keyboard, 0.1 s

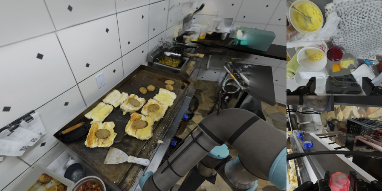R 88 822 244, 16 46 87, -26 88 -41, 42. L -497 473 -356, -43 86 27, -51 1 -86, 87. Camera 904, 0 65 76, 100 -1 0

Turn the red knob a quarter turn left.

R> i1 l1
